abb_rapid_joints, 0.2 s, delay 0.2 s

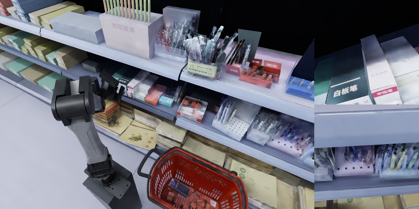R joints 0 72 72 -40 1 0, 341 -313 811, 76 -3 -65, -2 -100 2, 73. L joints 46 97 37 44 40 31, 365 543 675, 97 7 -21, -1 -94 -33, 74. Camera -102 -9 1287, 57 37 -73, 53 -85 -1
T_ROB_R: MoveAbsJ [-0.5,72.0,71.5,-39.9,1.0,-0.5], vmax, fine, tool0;
T_ROB_R: g_MoveTo 73.3;
T_ROB_L: MoveAbsJ [45.6,97.5,37.0,44.3,40.2,30.6], vmax, fine, tool0;
T_ROB_L: g_MoveTo 74.0;

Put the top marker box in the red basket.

T_ROB_L: MoveAbsJ [46.0,98.7,38.1,44.9,39.2,29.5], vmax, fine, tool0;
